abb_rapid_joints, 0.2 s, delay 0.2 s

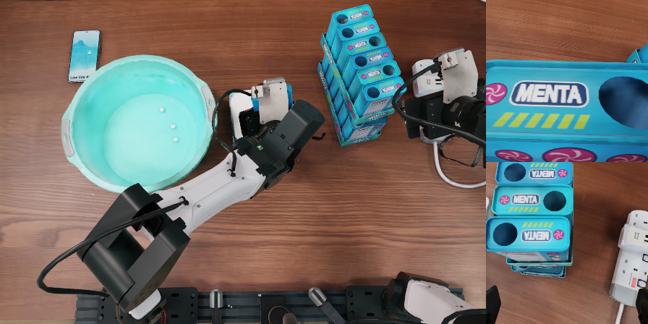R joints -12 75 70 -49 -18 -23, 343 -271 237, 60 18 -78, 28 -96 0, 88. L joints -47 104 64 -9 -34 -40, 380 -11 132, 78 -3 -62, 7 -99 13, 80. Camera 25 43 903, 30 1 -95, -1 -100 -2
T_ROB_R: MoveAbsJ [-11.5,75.0,70.0,-49.1,-17.6,-22.8], vmax, fine, tool0;
T_ROB_R: g_MoveTo 87.7;
T_ROB_L: MoveAbsJ [-47.0,103.8,64.2,-8.6,-33.7,-39.9], vmax, fine, tool0;
T_ROB_L: g_MoveTo 79.9;

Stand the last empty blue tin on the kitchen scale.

T_ROB_R: g_MoveTo 88.2;
T_ROB_L: MoveAbsJ [-44.8,110.0,59.1,13.5,-49.9,-28.2], vmax, fine, tool0;
T_ROB_L: g_MoveTo 38.5;
